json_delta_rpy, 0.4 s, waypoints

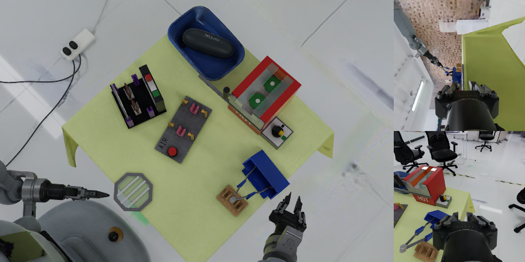R 619 -336 192, 70 25 -67, 34 -94 -1, 22. L 242 55 3, 67 -74 0, 0 0 -100, 32. Camera 361 -228 1448, 15 16 -98, 72 -69 0

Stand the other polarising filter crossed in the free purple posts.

{"right": {"position": {"x": 0.2, "y": 0.0, "z": 0.1}, "rotation": {"roll": 0.0, "pitch": 0.1, "yaw": 0.0}, "grip": 0.22}, "left": {"position": {"x": 25.8, "y": -27.9, "z": -1.1}, "rotation": {"roll": -0.2, "pitch": -0.1, "yaw": 0.0}}}
